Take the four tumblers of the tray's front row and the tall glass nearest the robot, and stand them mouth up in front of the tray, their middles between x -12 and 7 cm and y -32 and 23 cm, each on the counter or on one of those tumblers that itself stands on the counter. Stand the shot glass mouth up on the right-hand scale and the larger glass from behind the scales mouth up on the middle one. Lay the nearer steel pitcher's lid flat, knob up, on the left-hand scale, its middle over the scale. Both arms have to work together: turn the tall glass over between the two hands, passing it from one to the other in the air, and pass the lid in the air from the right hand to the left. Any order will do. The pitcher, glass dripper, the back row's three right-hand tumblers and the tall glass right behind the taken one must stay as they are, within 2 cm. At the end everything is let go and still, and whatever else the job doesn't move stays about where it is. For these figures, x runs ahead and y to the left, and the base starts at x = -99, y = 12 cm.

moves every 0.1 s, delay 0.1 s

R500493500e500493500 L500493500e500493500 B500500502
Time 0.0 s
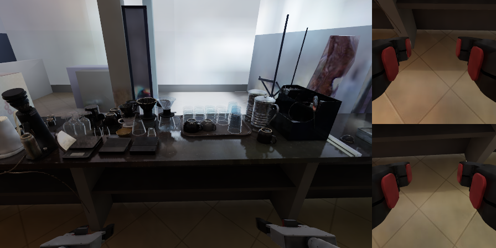C525 R607698393502567574600500497106e613640244 L393714395496566575600503503106e394641243 E500524

R503485500e501486499 L503489499e500486499
R503481500e501482499 L503485498e500482499
R501482499e501482499 L501484499e500483499
R502482499e500483499 L501484499e500483500
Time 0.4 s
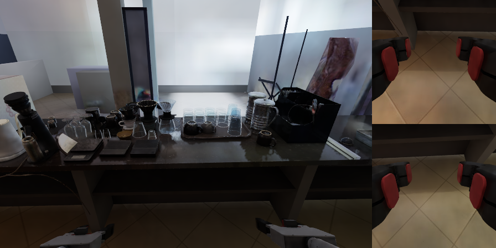C524 R609699392502567574600500498106e616641243 L395714394495566575600504503106e396642242 E500524

R502482500e500482499 L502484499e500482500
R501482500e501482499 L502484499e500482500
R502481500e501482499 L501483499e500482500
R502482499e500482499 L501484499e501482500
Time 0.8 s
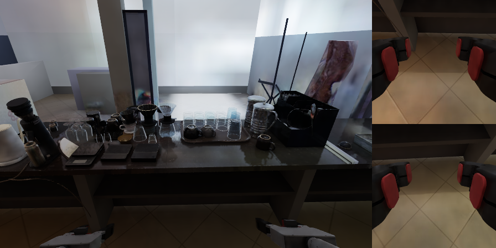C524 R603697397502567574600500498106e610639249 L390712399495566575600504503106e391640248 E500524

R502482499e500482499 L502484499e501482500
R502482500e501483499 L502484500e500483500
R502482500e501483500 L502484499e500483500
R501482499e501482499 L502484499e500482499
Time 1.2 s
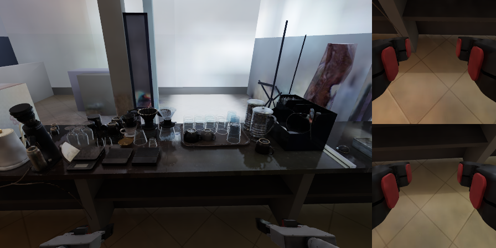C525 R605693393502567574600500497106e612635244 L392708396496566575600504503106e392636244 E500524

R501482499e500482499 L501484499e500482500
R502482500e500482499 L501483499e500482500
R502481500e501482500 L502484499e500482500
R502481499e501482499 L502484499e500482500
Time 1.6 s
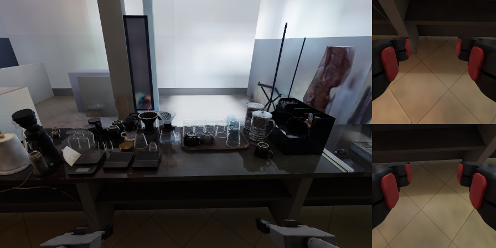C525 R606698393502567574600500497106e612640245 L392714395495566575600504503106e393642243 E500524

R502482500e500482499 L502484499e500482500
R502482500e500482499 L502484500e500482500
R501482499e501483499 L501483500e501483500
R501482500e501483499 L501483499e501483499
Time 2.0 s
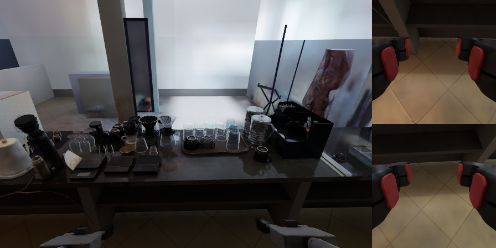C524 R607695396502567574600500498106e614637248 L393710397495566575600504503106e395638246 E500524

R503482500e500482499 L502484499e500482499
R502481500e500482499 L502484499e500482499
R501482499e501482499 L502484499e500482499
R502482499e501482499 L502484499e500482499
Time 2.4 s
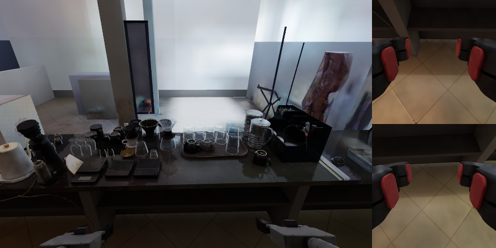C525 R608694393503567574600500496106e613637245 L394710397496566575600504502106e394638246 E500524

R502482500e501482499 L501484499e500482499
R502485500e501486500 L501488499e500486499
R502492500e500493499 L502494499e500493500
R501499499e500496499 L502500499e500496499
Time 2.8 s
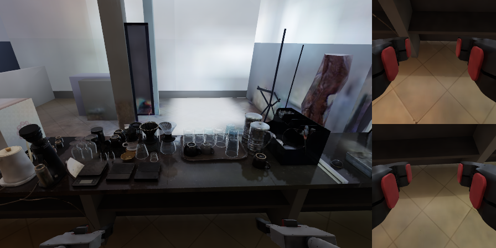C525 R606698394501567574600500498106e613641246 L392713395495566575600504504106e394642243 E500524

R502499499e500496498 L502501499e501496499
R502499500e500497498 L501501499e501496499
Re500496499 L501501499e500496499
R502499499 L502501499
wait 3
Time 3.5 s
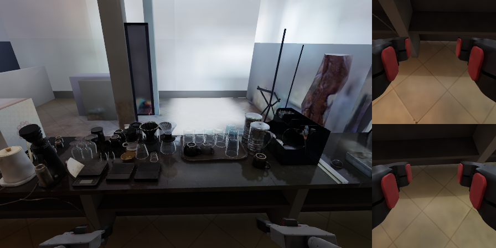C525 R606697394502567574600500498106e614641246 L392713395495566575600504504106e393642243 E500524

hold
R501499499 L504500499499501499500
R501498499 L509500498498501497500
R504495497501500502500e522496494 L526499494495503492500
R506492494502501503500e530494489 L541498490493505487500
R508491491503501503500 L551484486491507484500
